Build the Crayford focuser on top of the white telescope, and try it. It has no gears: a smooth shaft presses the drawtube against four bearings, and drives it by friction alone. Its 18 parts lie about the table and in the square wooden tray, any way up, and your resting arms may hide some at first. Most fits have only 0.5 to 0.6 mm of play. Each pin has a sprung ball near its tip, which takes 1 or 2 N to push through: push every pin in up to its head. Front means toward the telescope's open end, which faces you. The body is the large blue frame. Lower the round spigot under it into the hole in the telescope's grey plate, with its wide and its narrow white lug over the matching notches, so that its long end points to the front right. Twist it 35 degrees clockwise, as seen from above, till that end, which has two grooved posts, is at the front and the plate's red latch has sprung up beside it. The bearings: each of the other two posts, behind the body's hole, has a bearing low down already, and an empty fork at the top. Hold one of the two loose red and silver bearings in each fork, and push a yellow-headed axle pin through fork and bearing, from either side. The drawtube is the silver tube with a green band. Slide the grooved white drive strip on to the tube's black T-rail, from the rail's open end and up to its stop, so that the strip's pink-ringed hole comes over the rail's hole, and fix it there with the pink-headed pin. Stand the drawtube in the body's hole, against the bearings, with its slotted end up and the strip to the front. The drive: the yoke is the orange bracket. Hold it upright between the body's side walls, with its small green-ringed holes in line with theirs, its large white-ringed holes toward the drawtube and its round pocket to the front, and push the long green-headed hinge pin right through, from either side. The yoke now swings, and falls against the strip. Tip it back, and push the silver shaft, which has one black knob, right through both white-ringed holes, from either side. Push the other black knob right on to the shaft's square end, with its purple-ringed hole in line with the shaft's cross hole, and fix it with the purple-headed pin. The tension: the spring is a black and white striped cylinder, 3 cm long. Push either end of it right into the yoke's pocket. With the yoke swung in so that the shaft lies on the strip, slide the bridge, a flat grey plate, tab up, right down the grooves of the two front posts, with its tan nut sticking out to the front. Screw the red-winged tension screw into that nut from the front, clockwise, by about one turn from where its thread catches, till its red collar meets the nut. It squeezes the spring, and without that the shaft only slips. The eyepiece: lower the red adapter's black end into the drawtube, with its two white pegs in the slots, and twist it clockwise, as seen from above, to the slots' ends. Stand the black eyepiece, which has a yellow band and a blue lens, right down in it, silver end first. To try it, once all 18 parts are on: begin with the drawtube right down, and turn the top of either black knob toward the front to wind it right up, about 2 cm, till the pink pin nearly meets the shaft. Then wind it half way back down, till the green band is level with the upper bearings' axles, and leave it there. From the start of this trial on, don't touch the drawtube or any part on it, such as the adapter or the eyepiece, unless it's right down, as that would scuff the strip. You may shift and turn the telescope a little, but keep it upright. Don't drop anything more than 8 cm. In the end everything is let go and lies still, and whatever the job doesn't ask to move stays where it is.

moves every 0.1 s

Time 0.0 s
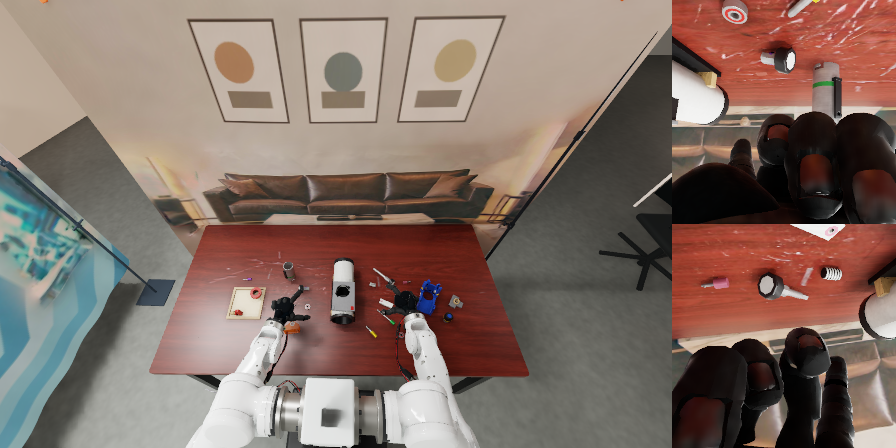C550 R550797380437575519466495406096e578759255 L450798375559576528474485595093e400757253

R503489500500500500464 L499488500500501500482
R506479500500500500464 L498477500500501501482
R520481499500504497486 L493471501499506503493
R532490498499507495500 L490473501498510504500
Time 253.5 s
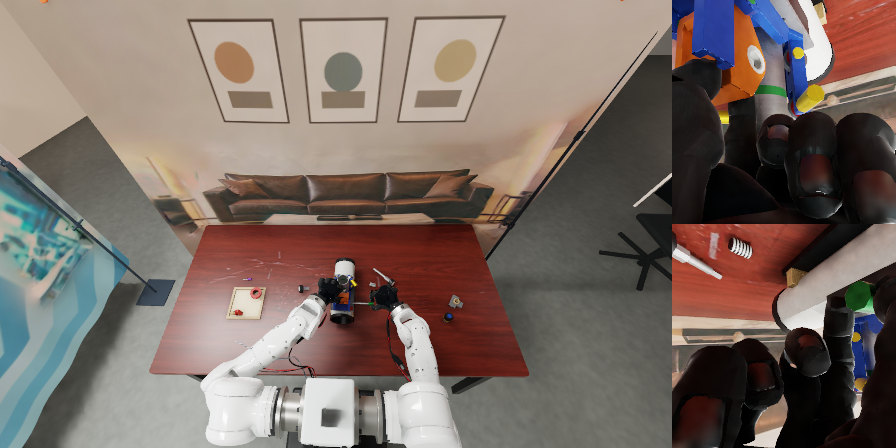C550 R528789378438578498501498400011e568764260 L497776380554584508508485598013e401758294

R490498499
R492498498
R493498498
R493498498
R493498498
R493498498
R493498498
R493498498
R493498498
R493498498
R493498498
R493498498
R493498498
R496498499
R499499499
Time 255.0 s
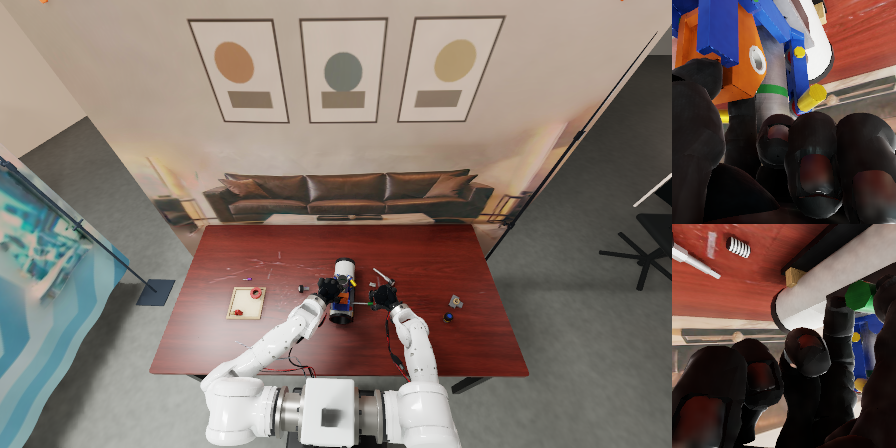C550 R528789378438578498501498400011e567765261 L497775380554584508508485598013e401758294

R501499499500499500500
R504500499
R506500500500501500500
R506500501
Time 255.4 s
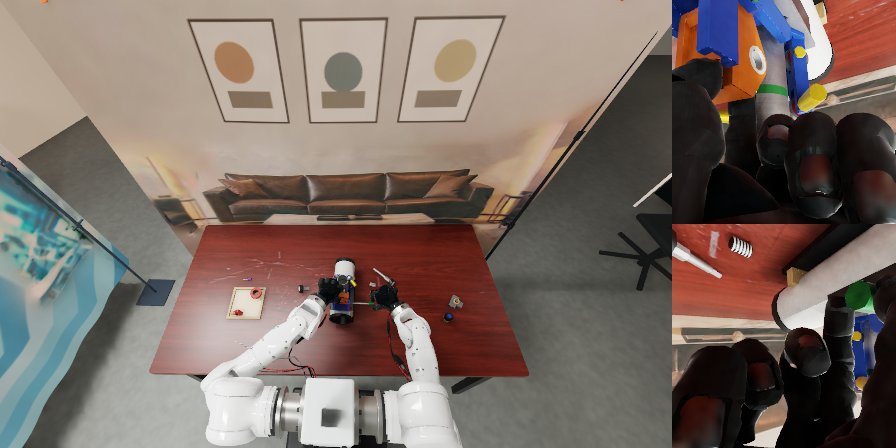C550 R529789378438578498501499400011e568764261 L497775380554584508508485598013e401758294

R503501500
hold
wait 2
R500500499503500499500
R500500499507500499500
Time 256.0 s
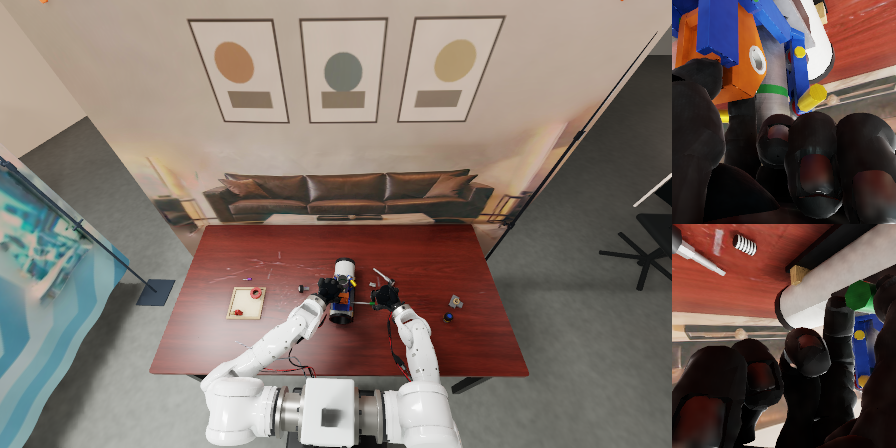C550 R530788378438579501501502400011e568764260 L497775380554584508508485598013e401758294

R500501498511499499500
R499502498513499499500
R500503497515499499500
R499503497517499499500
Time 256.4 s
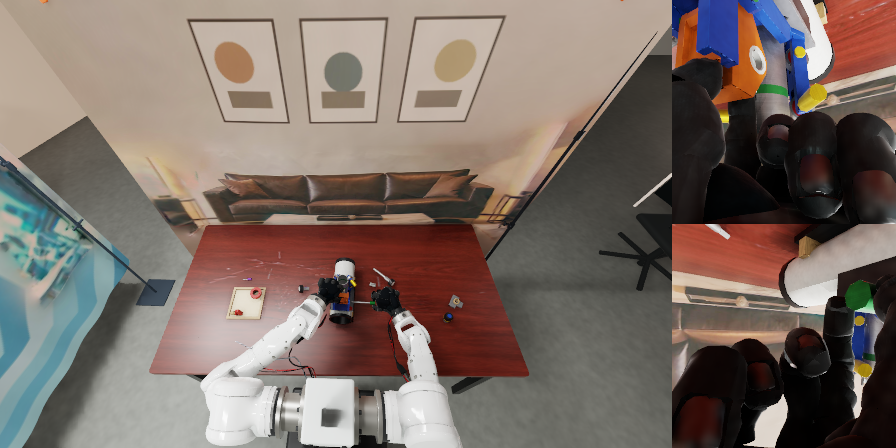C550 R530788378440578518502524403011e568764256 L497775380554584508508485598013e401758294

R499504497517499499500
R499504497516500499500
R499503498515500499500
R498503498514499499500
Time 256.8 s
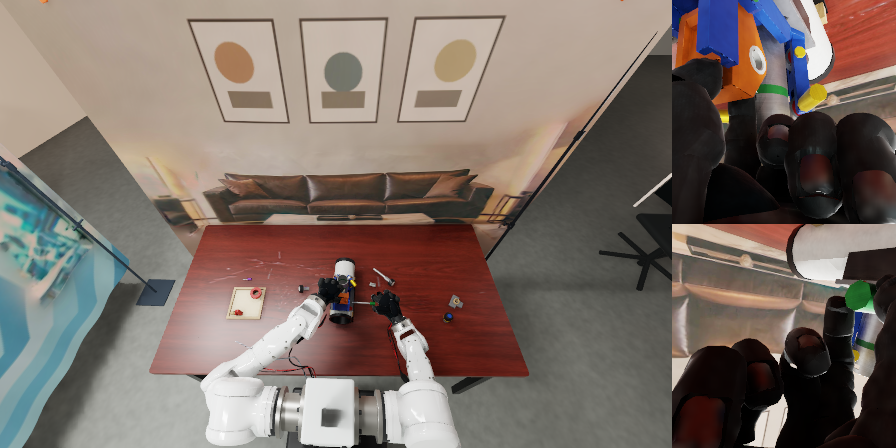C550 R530788377441573536503546411011e568763254 L497775380554584508508485598013e401758294

R499503498512499499500
R499502500510500499500
R499501501505500500500
R499501500
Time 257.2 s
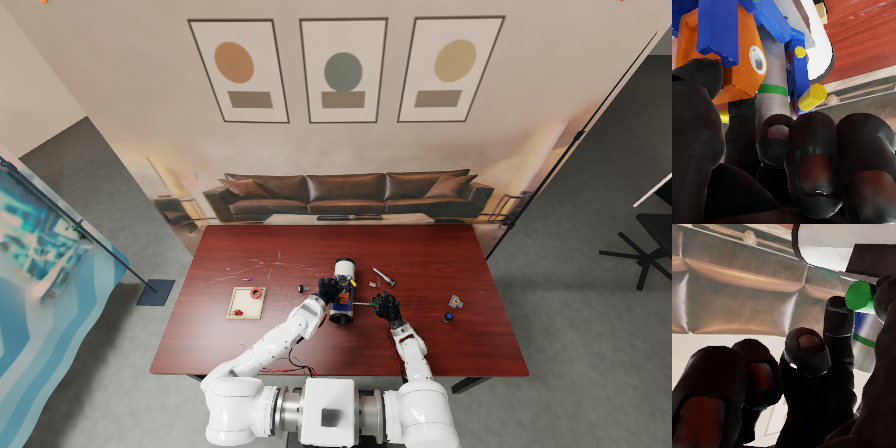C550 R530789377442569543504555417011e567764255 L497775380554584508508485598013e401758294

hold
hold
R498498499500500502500
R497496498500500503500
R497497498
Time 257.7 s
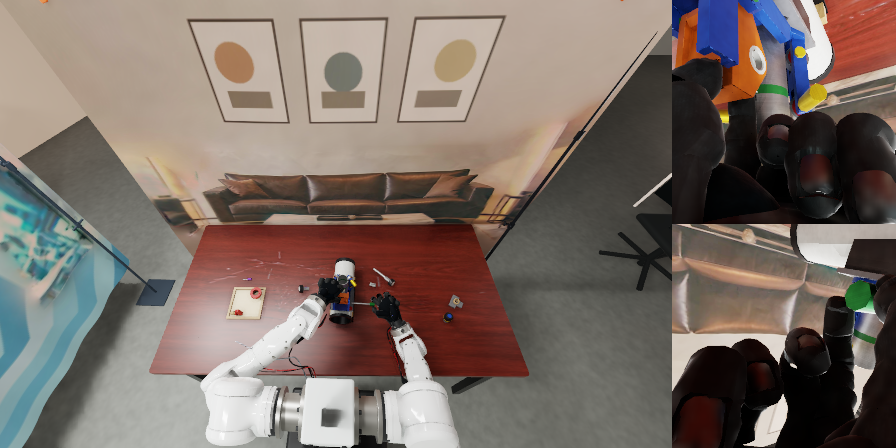C550 R529788376440568543503555417011e567764255 L497775380554584508508485598013e401758294

R499498499
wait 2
R497500500
R495500500
R493500500
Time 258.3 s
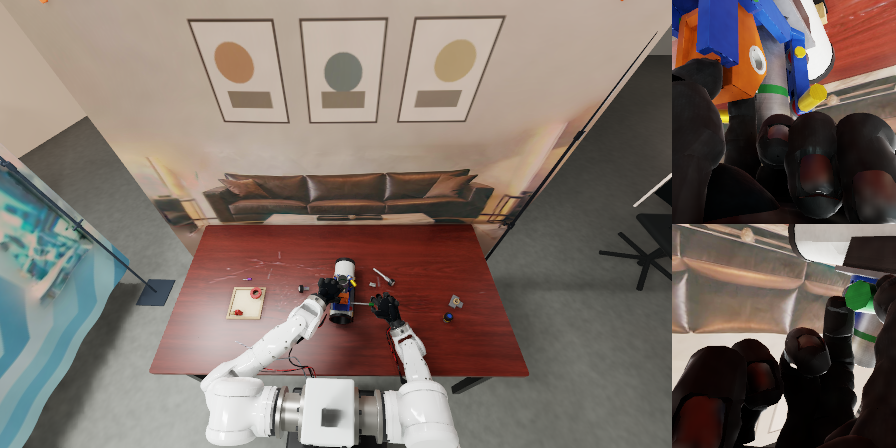C550 R528788376440567543502555417011e566764254 L497775380554584508508485598013e401758294

R493499500
R493499500
R493499501
R493500501
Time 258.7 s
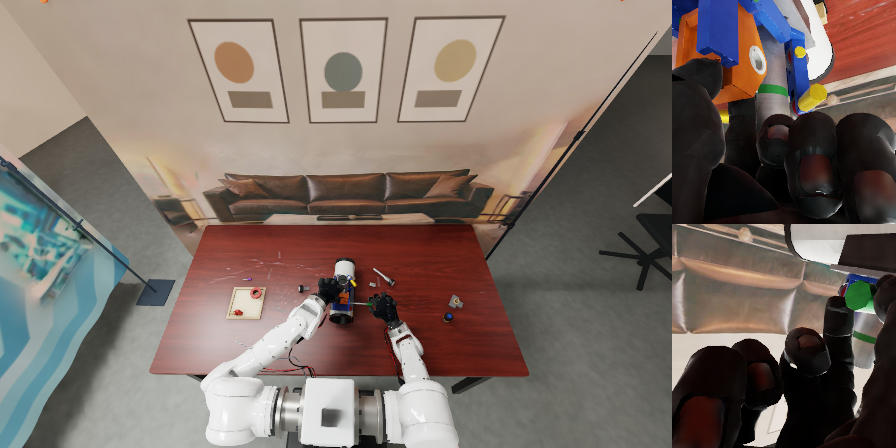C550 R526788376440567543502555417011e565764254 L497775380554584508508485598013e401758294

R492499501
R494499500
R497499500500499500507
hold
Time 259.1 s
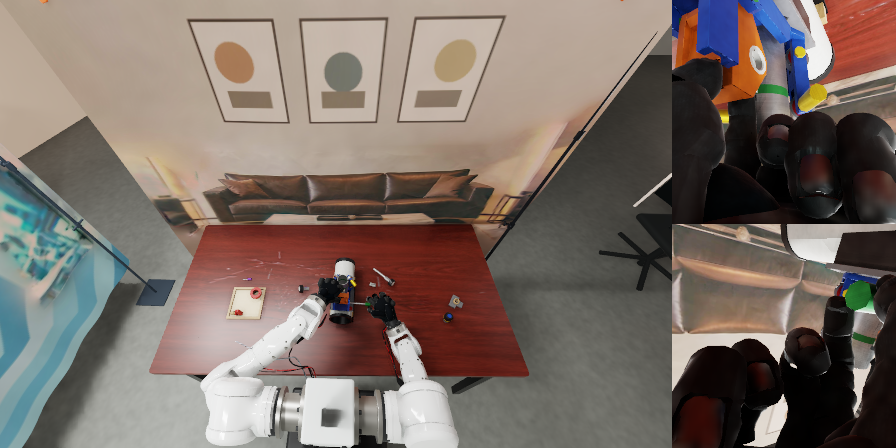C550 R525788376440567543502555417011e565764255 L497775380554584508508485598013e401758294

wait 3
R496500500
R493500500
R490500500
R487499500
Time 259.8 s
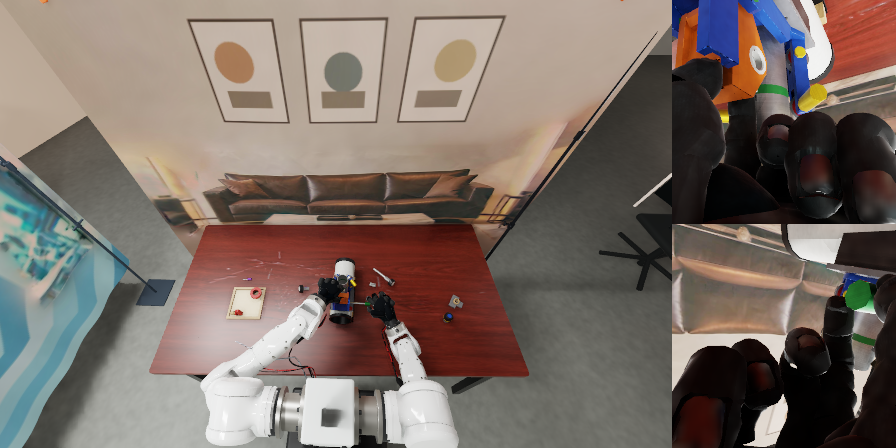C550 R524788377441568544502555417010e564765255 L497775380554584508508485598012e401758294

R485499499
R483499498
R482499498
R490499500
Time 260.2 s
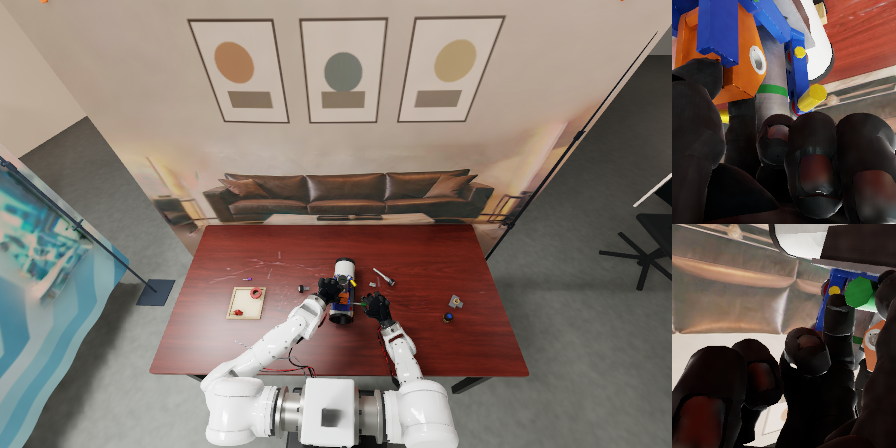C550 R519788377440567543503555417009e562765255 L497775380554584508508485598012e401758294

R491499501
R491499501
R491499501
R491500500500499500500
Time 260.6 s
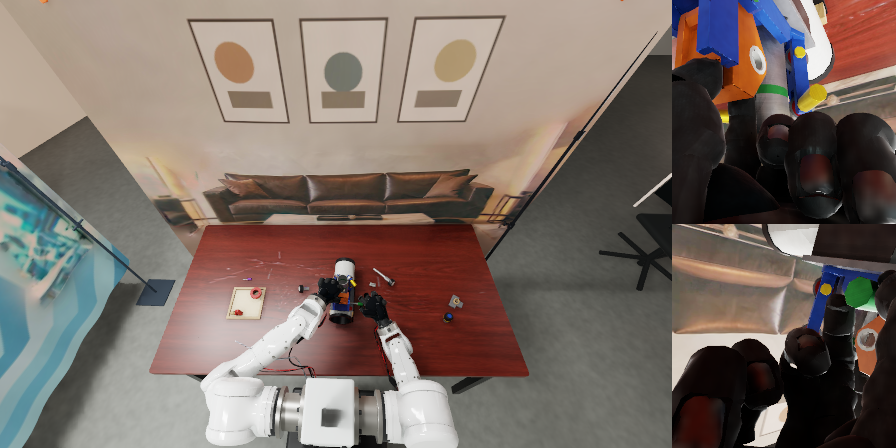C550 R516788377439567542503555417009e561766256 L497775380554584508508485598012e401758294

R494500500
R494500500
R493500500
R493500500
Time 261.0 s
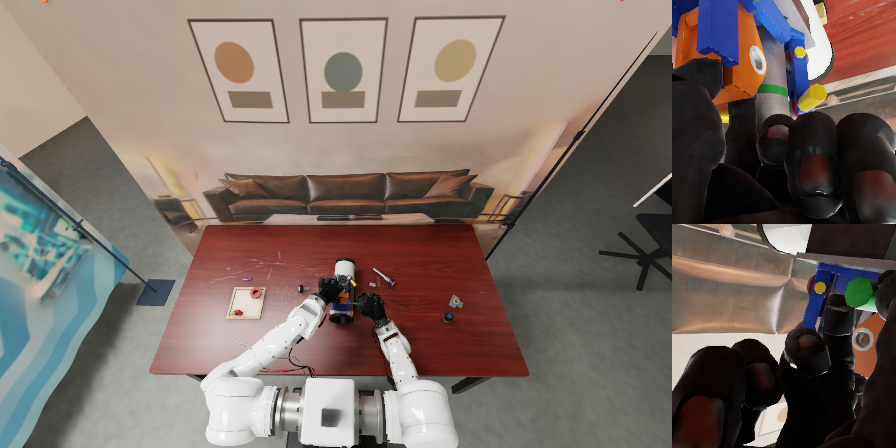C550 R514788377439567542503555417009e560766256 L497775380554584508508485598012e401758294

R493500500
R492500500
R493500500
R495500500
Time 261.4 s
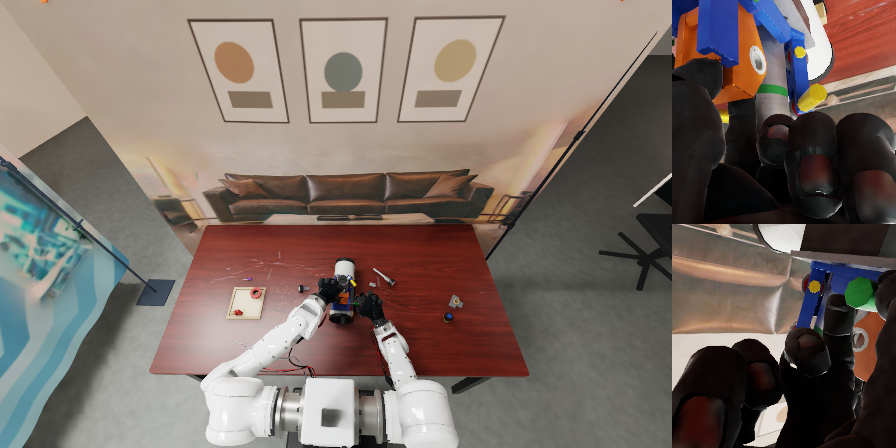C550 R512788378439567542503555417009e560766256 L497775380554584508508485598012e401758294

R497500500
R497500500
hold
hold
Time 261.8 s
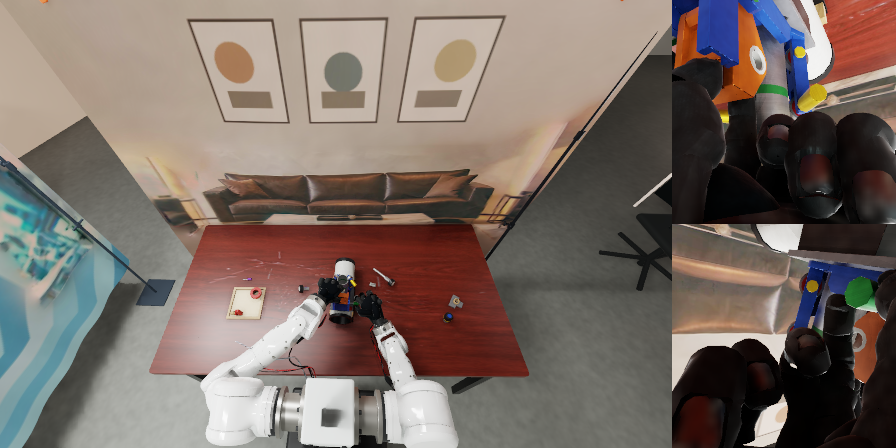C550 R512788378439567542504555417009e559766257 L497775380554584508508485598012e401758294

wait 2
R496500500
R493499500
R494499500
R492499499
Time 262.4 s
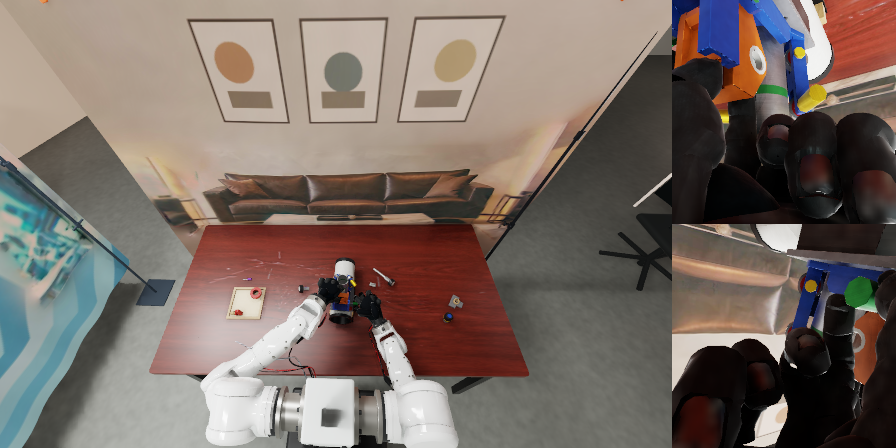C550 R511788378440568543503555417009e559766257 L497775380554584509508485598012e401758294

R490499499
R490499499501499501500
R488498499
R486498498 L502500499
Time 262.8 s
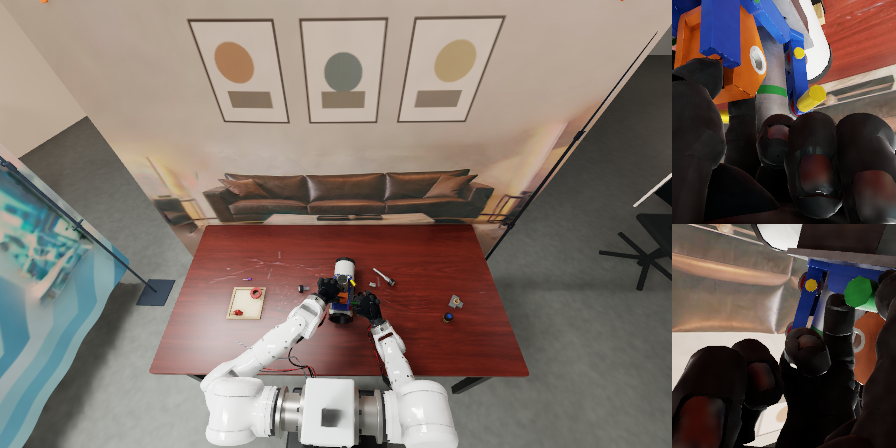C550 R510788378440567544502556417009e558767257 L496775380554584509508484598012e401758294

R486498498 L502500498
R488498497 L503500498
R490498497 L503500498
R491498497 L503500498
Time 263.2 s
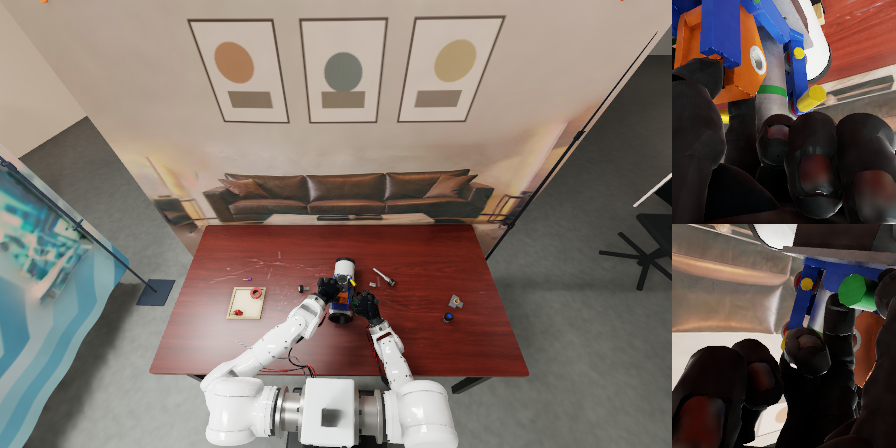C550 R509788379440567544502556417008e557767257 L496776381554584509508484598012e401758294

R492498497 L503500498
R492498497 L503500498
R492499497 L503500498
R492498497 L503500498
R492498497 L503500498
R492499497 L503500498
R492499497 L503500498
R492498497 L503500498
R492498497 L503500498
R492499497 L503500498
R494499498 L503500498
R496499499 L503500498
R498499499500499500500 L503500498
R500500499 L503500498
L503500498
L503500498
L503500498
L503500498
L503500498
L502500498
L502500498
L502500498
L502500498
L502500498
L502500498
L502500498
L502500498
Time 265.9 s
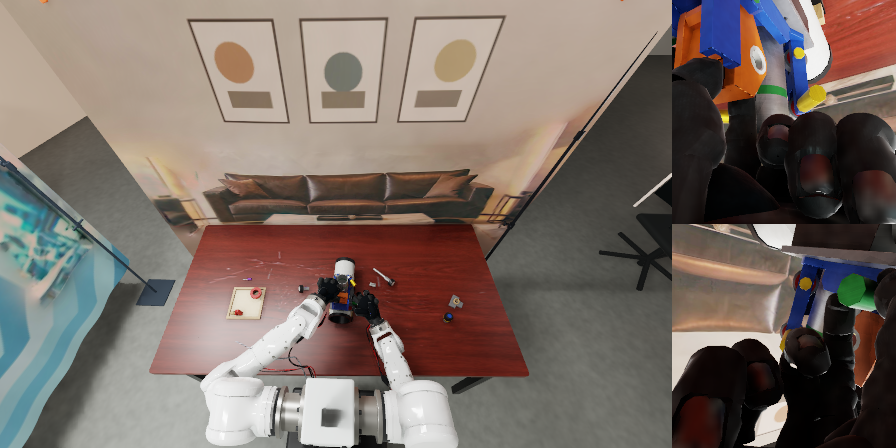C550 R509788379440567544503556417008e557767257 L496776380554584509508484598012e401758294

R499500500500500500519 L501500499499500499500
R499500500500500500519 L499500499498498497500
R501499501500501500509 L499500499498498498500
R503499501
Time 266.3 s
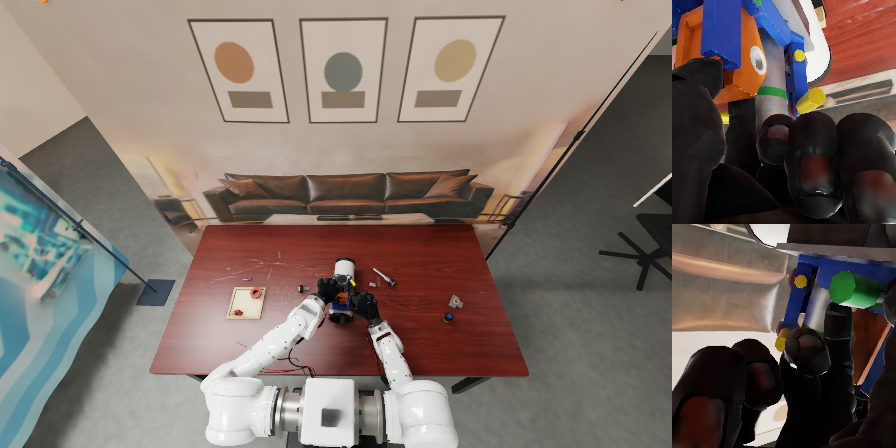C550 R508787378440567543503556417020e557767257 L496776380555583509506486599012e401758294

R503500501
R502502500
R501501500
hold
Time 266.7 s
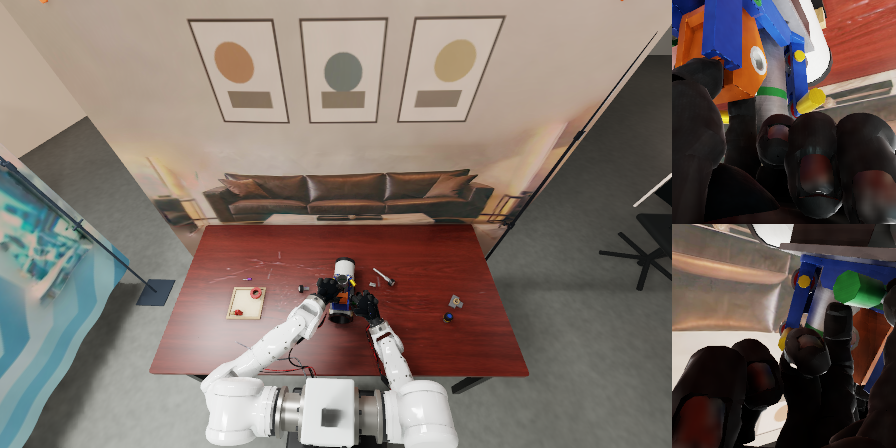C550 R508787378440567544503556417020e557767257 L496776380555583508506486599012e402758294

hold
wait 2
R502500500499502501500
R504501500498503503500
R504501500498504504500
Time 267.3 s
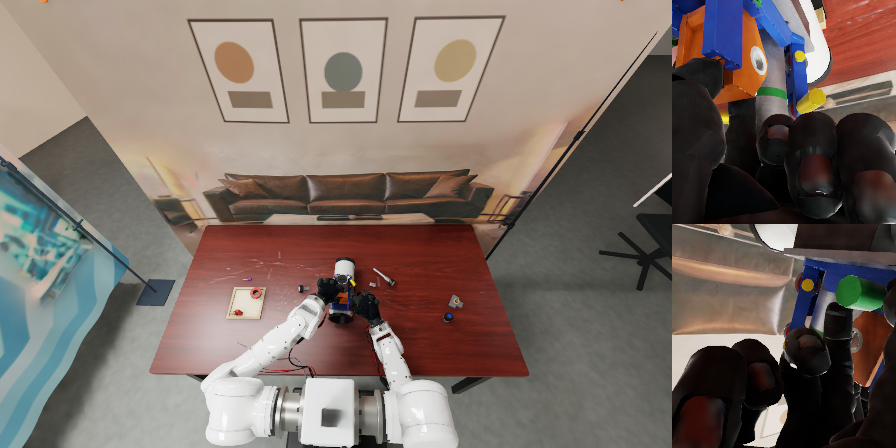C550 R509788378440566544499555416020e556767256 L496776380555583508506486599012e402758294

R505501500498504503500
R505501499497504503500
R505500499498504504500
R502500500499503503500
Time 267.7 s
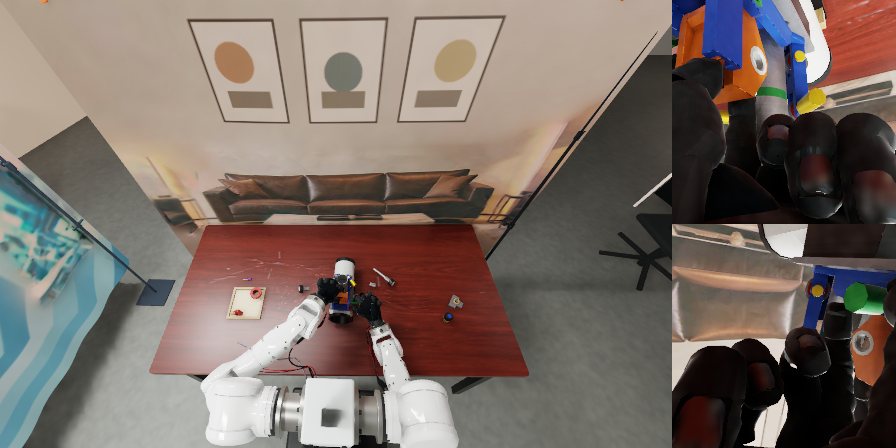C550 R511788378439565546492552415020e554767254 L496776380555583508506486599012e402758294

hold
hold
hold
hold
R500500500500500500485
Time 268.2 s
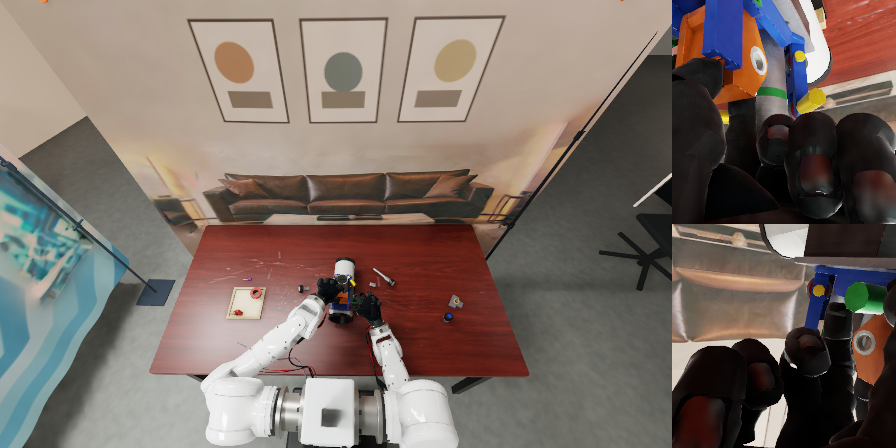C550 R511788378439565546491552415017e554767254 L496776380555583508506486599012e402758294

R500500500500500500485
hold
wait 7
R499500500
R497500500
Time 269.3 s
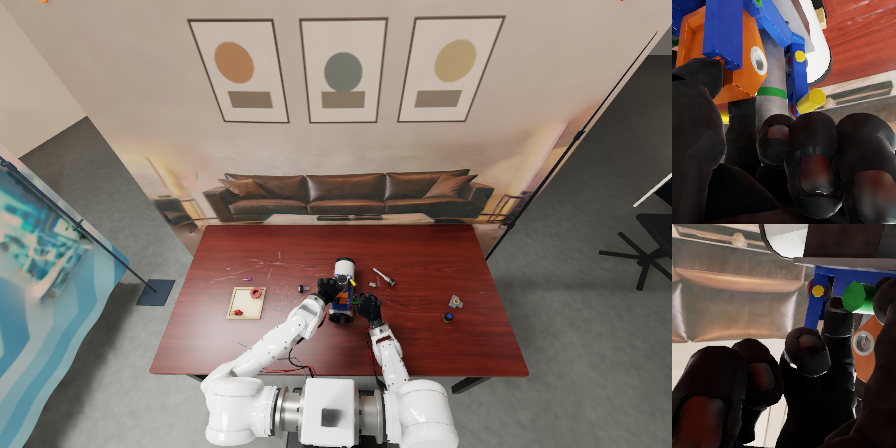C550 R511788378439565546491552415012e554767254 L496776380555583508506486599012e402758294

R495500500
R493500500
R492500500
R491500500
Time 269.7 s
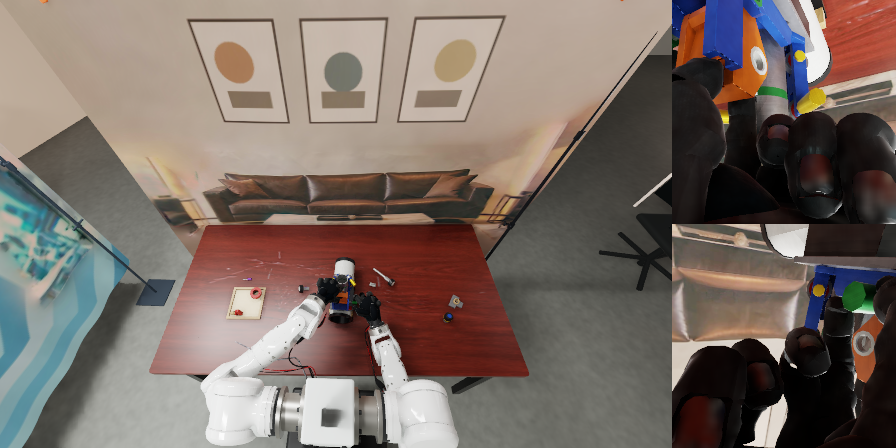C550 R510788379440565547490552415011e553767254 L496776380555583508506486599012e402758294

R489501499
R488501499
R488500499
R487500498
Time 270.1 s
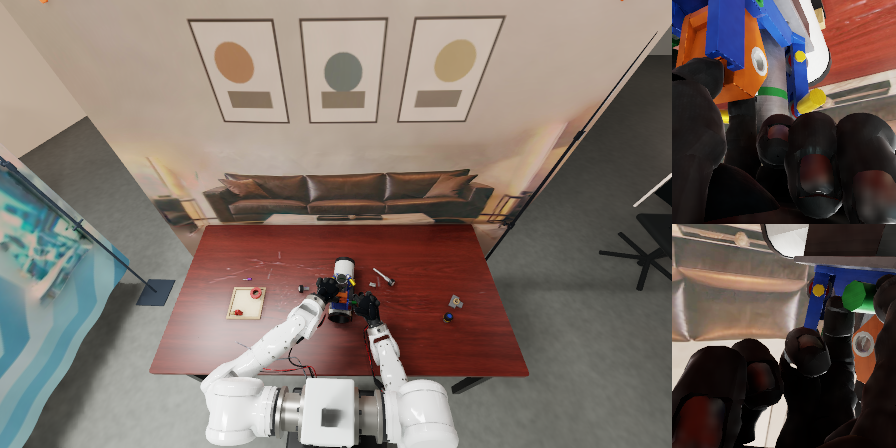C550 R510788379441565548489552416011e552767254 L495776381555583509505486599012e402758294

R488500497 L502501499
R488501497499497500507 L502501498
R489501497499497500500 L502501498
R489500497500497500500 L502501498
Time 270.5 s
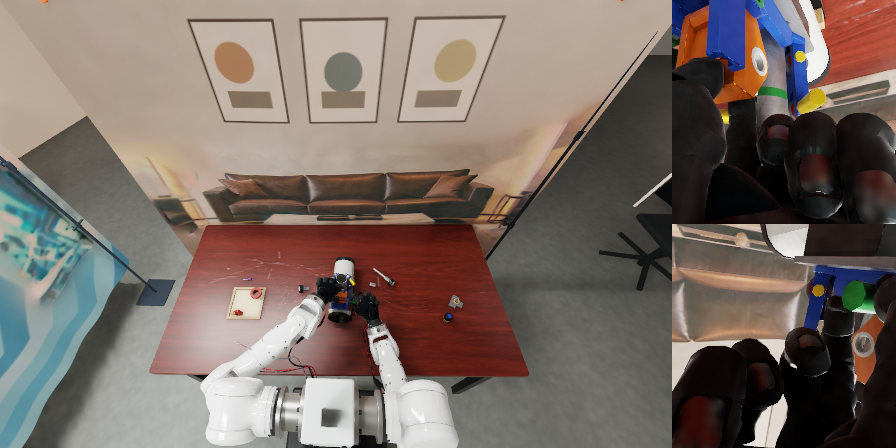C550 R509788379441565548489552415011e552767255 L495776381555583509505486599012e401758294

R489500496500497500500 L502501498
R489501496500497500500 L502501498
R489501496499497500500 L502501498
R489501497499497500500 L502501498
R489500496500497501500 L502501498
R489500496500497501500 L503501498
R489501496499497500500 L503501498
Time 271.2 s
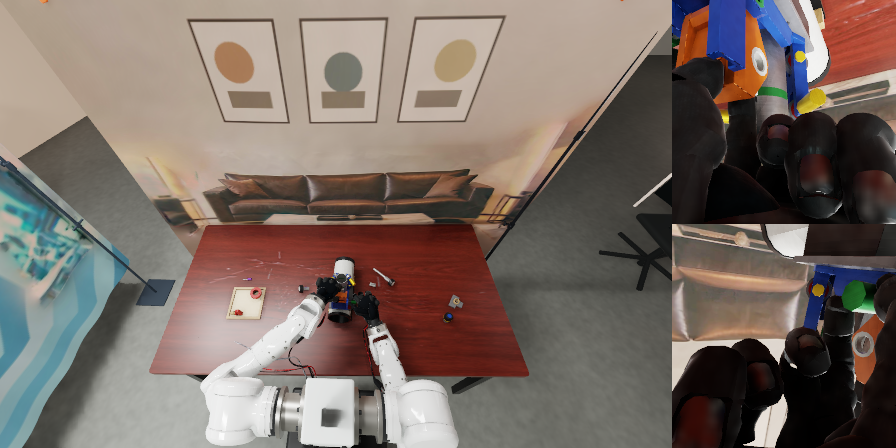C550 R509788380441565548489552416011e552767255 L495776381555583509505486599012e401758294

R489501496499497500500 L503501498
R490500496500497501500 L503501498
R490500496500497501500 L503501498
R490501496499497500500 L503501498
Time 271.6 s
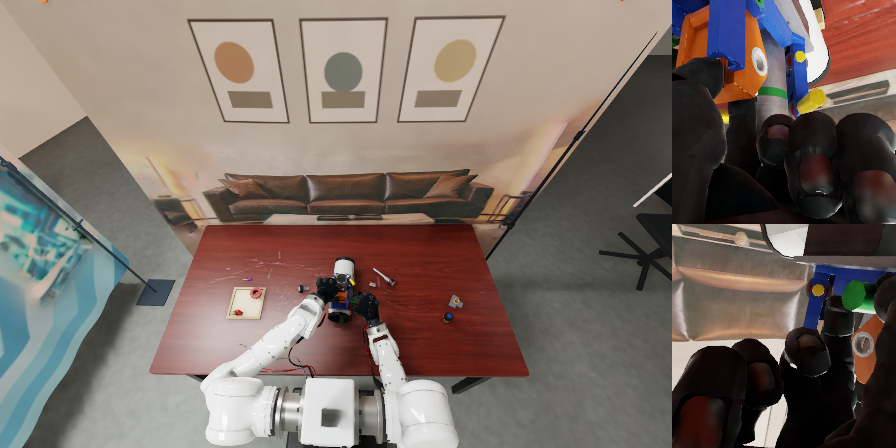C550 R509788380441565548489552416010e552767255 L495776381555583509505486599012e401758294

R490501496499497500500 L503501498
R490501496 L503501498
R490501496 L503501498
R490501496 L503501498
R492500497 L503501498500501499515
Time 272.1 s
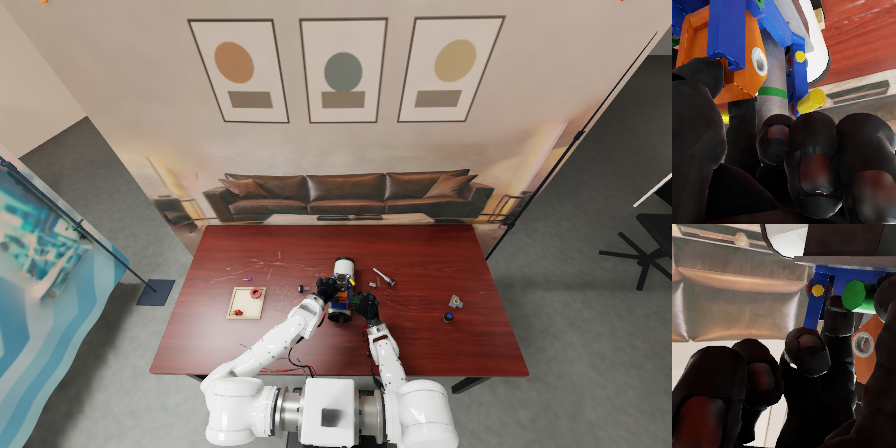C550 R509788380441565548490552415010e552767255 L495776381555583509505486599013e401758294

R494500497500498500500 L503501498500501499515
R496500498 L502501498500501500507
R499501499 L498499501
R500500499500500500500 L498499501
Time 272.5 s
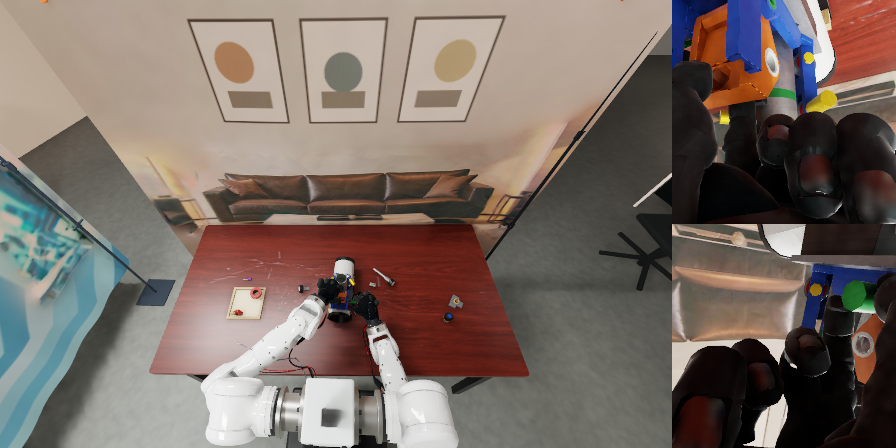C550 R509788379440565547490552415010e552767255 L497776380556583508506486599020e402758293

R502500500 L498499502
L498500502
L498500501
hold
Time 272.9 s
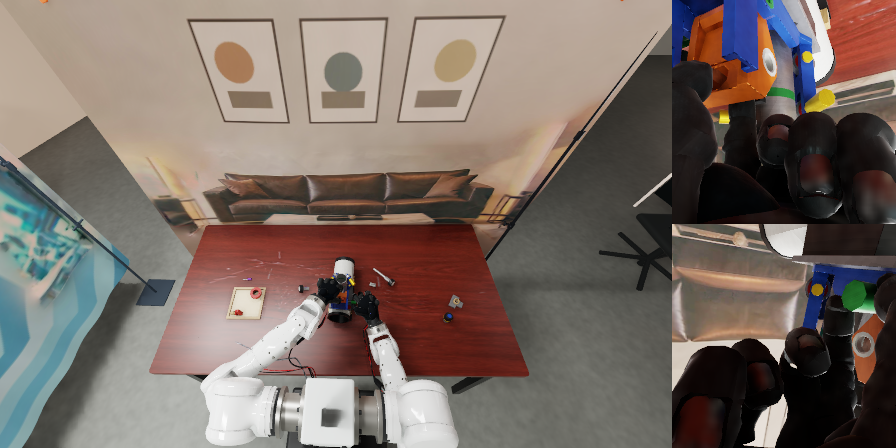C550 R509788379441565547490552415010e552767255 L496776380556583508506486599020e401758293

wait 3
R499500500
R498500500
R497500500
R496500500
R495500500
R494500500
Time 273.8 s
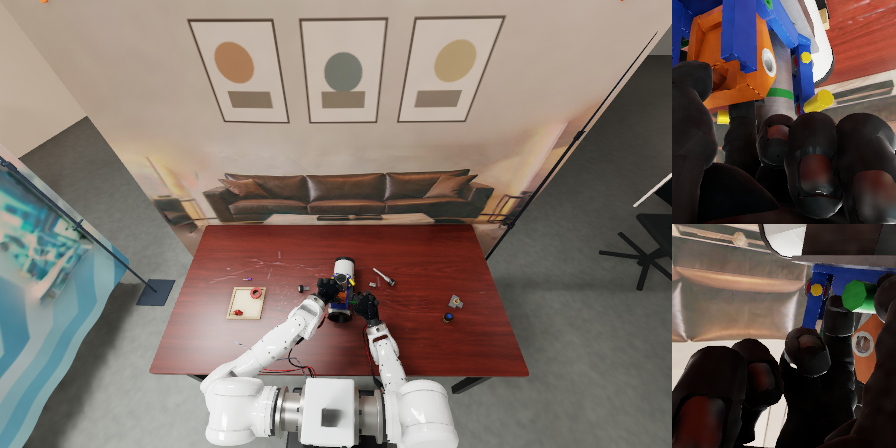C550 R509788379441565547490552415010e552767255 L496776380556583508506486599020e401758293

R495500500
R496500500
R496501500
R496501500
R497500500
R497500500
R497500500
R497500500
R497501500
R497501500
R498500500
R498500500
R498501499
R498501499
R498500501
R498500502
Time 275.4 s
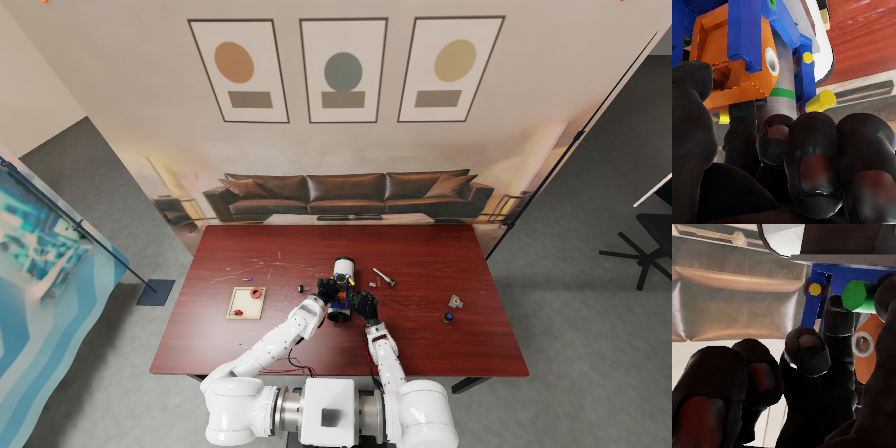C550 R508788380441565547490552415010e552767255 L496776380556583508506486599020e401758293

R497500501
R497500501
R497500500
R497500500
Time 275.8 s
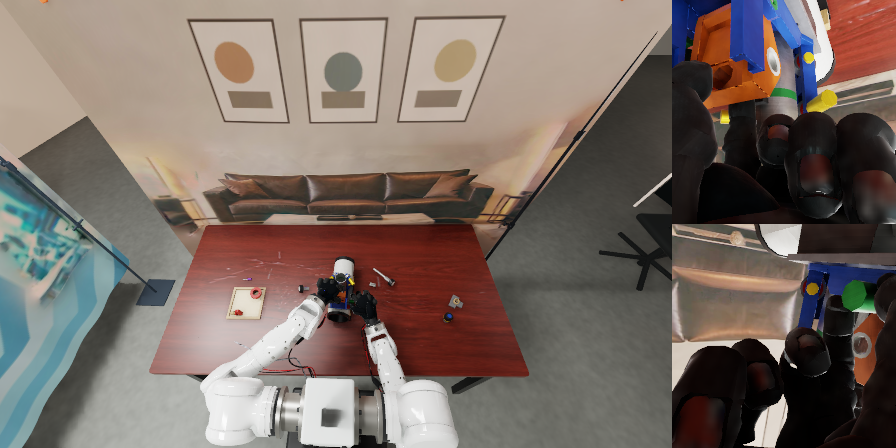C550 R507788380441565547490552415010e551767255 L496776380556583508506486599020e401758293

R498500500
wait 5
R499500500
R498500500
R497500500
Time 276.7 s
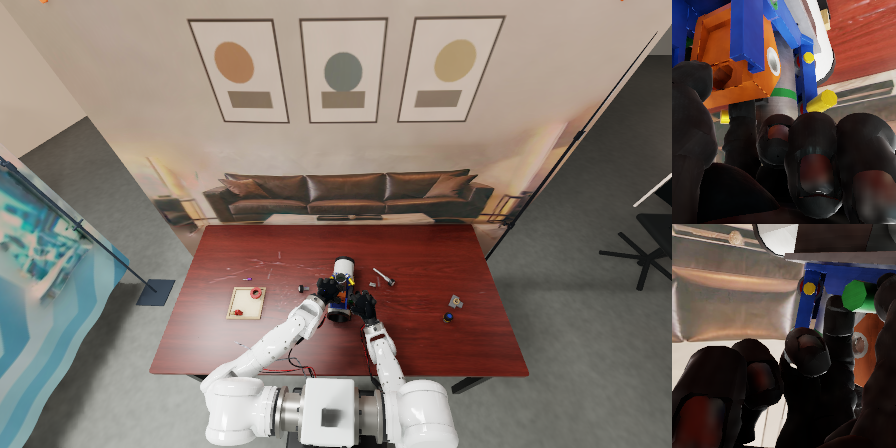C550 R506788380441565547490552415010e551767256 L496776380556583508506486599020e401758293

R496500500
R496500500
R497500500
R497500501
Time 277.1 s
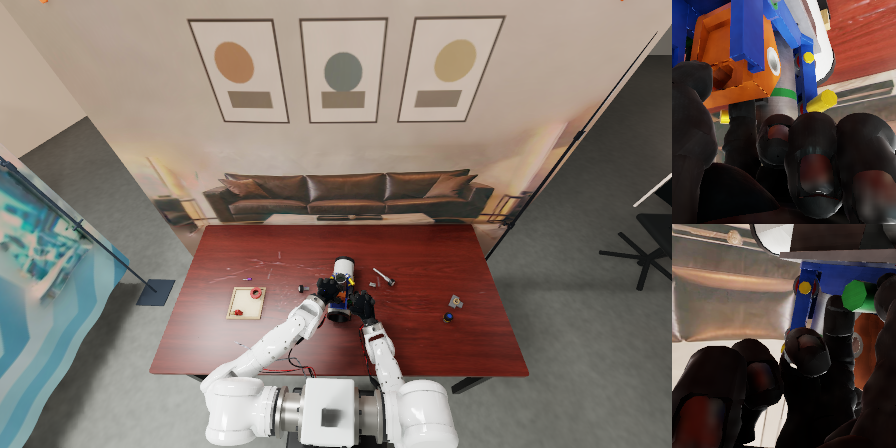C550 R505788380441565547490552415010e550767256 L496776380556583508506486599020e401758293

R496500501
R497500500
hold
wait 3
R499501500500500500514
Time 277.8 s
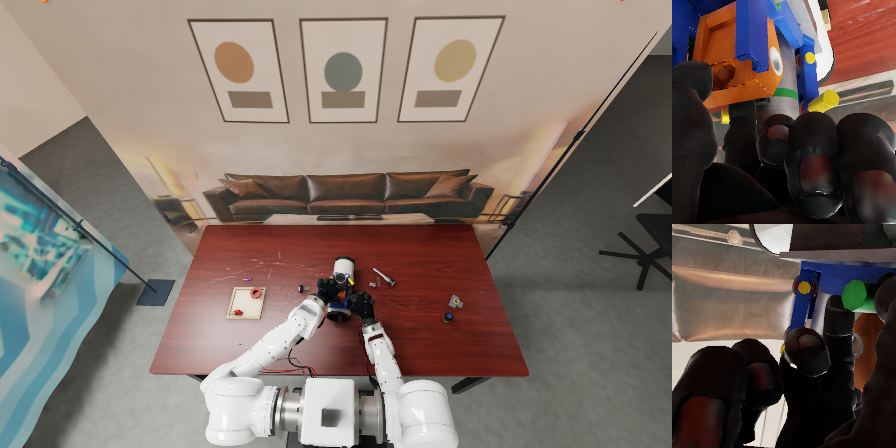C550 R504788380441565547490552415011e550767256 L496776380556583508506486599020e401758293

R499500500500500500513
R499500500500500500505
hold
R502499501
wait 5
L497500501502501501500
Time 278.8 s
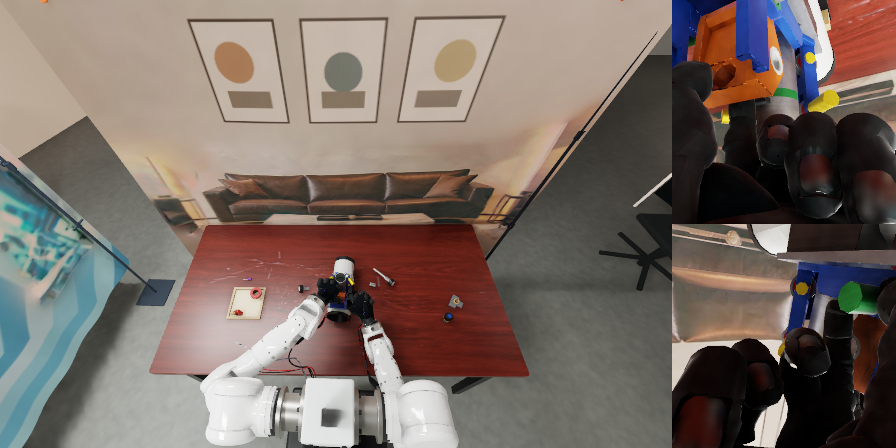C550 R504788380441565547490552415016e550767256 L496776380555583509506485599020e401758293

L495500501504502502500
L493501501504503503500
L492501500504503502500
L492501501505503502500
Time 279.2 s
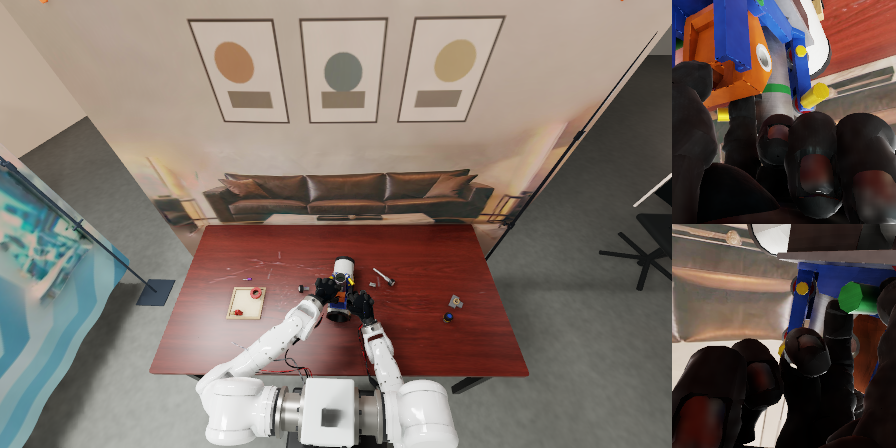C550 R504788380441565547490552415016e550767256 L494775381554583512511479597020e398757292

L492502501505503503500
L495502500502501502500
L497502500
hold
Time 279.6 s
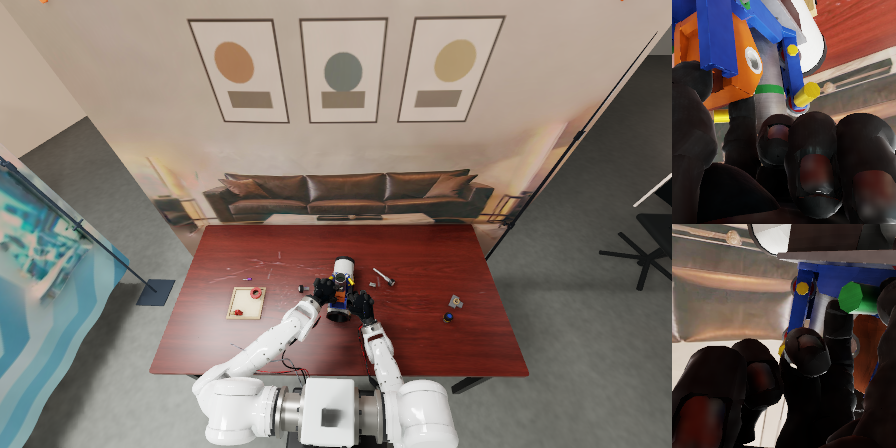C550 R504788380441565547490552415016e550767256 L492776381552584514513476596020e396756292

hold
hold
L500500500500500500487
L500500500500500500487
L500501500500500500495
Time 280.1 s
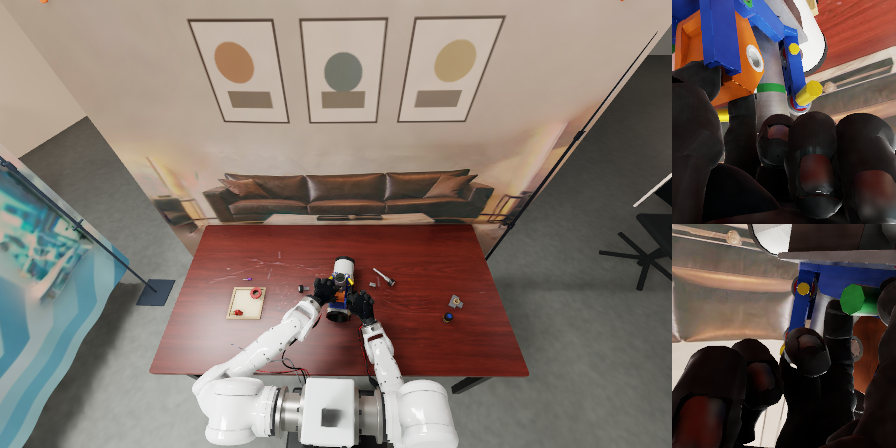C550 R504788380441565547490552415016e550767256 L492775381553584514513476596014e396756292

hold
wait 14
R502495496
R504490493
R506484490
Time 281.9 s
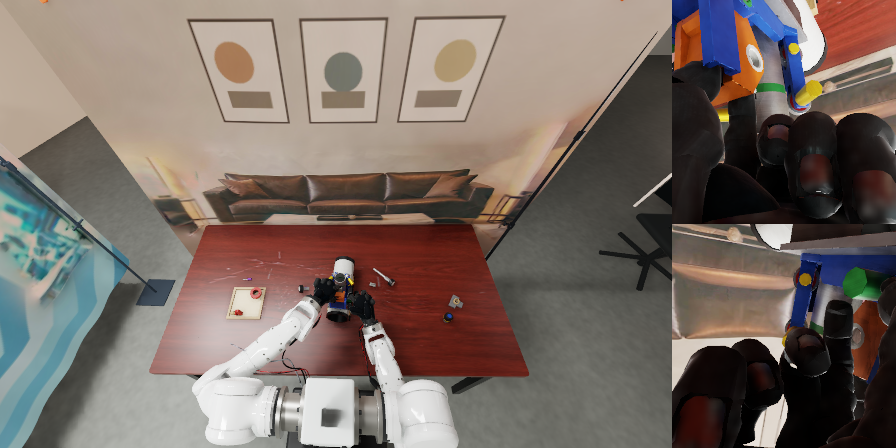C550 R505785379441565547490552415016e551767254 L492775381553584514513476596014e397756292

R506481488
R513474488
R519468490
R527462494
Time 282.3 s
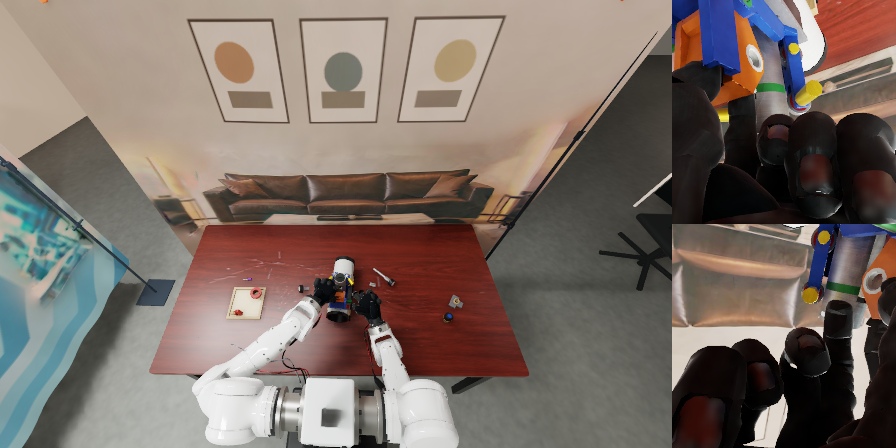C550 R511774375440565547490552415016e554765248 L492775381553584514513476596014e397756292

R530459497
R533457499
R533457500
R533457500
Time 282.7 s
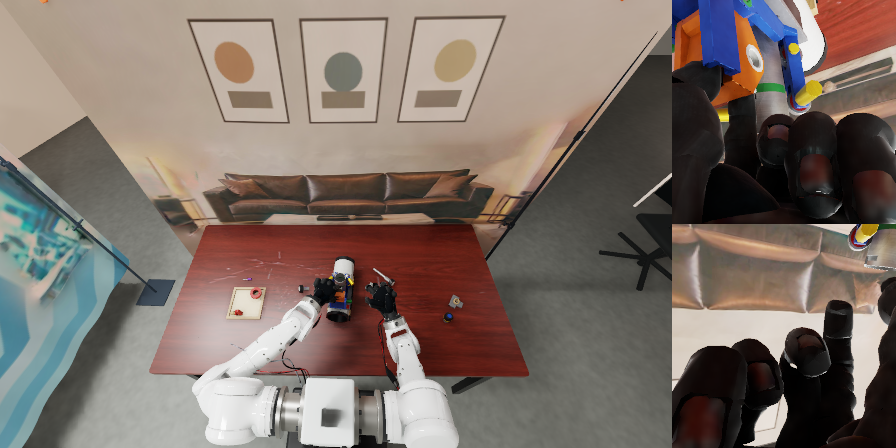C550 R523757374440565547490552415016e561763247 L492775381553584514513476596014e397756292

R533457501
R532460502
R530461503
R525468502
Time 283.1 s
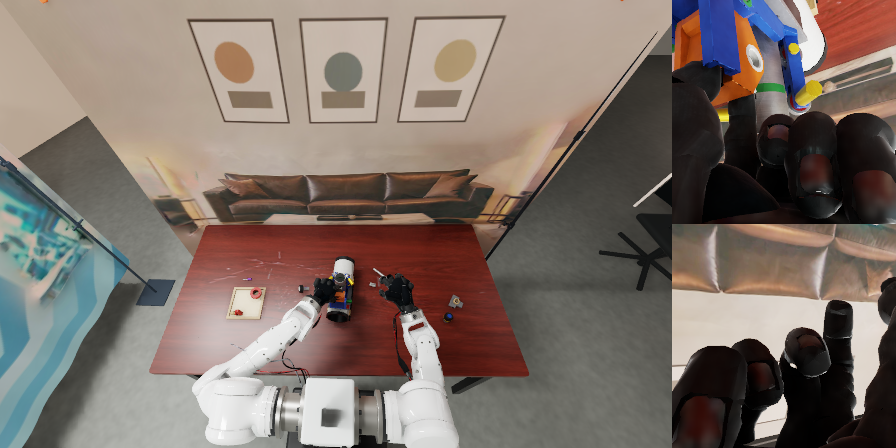C550 R535742375440565547490552415016e566762249 L492775381553584514513476596014e397756292

R521473502
R512486501
R504495500
hold
